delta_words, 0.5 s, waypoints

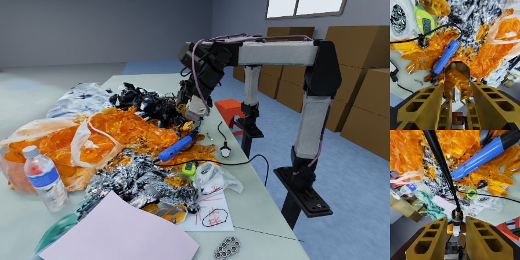R -38 263 655, -38 81 -45, 85 49 17, 30. L -30 264 602, -50 84 20, -87 -49 -12, 49. Camera 503, 0 49 87, 100 1 0

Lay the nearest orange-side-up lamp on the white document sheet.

R tipright 1 open 27 L right 1 up 1 near 1 cw 1 close 9
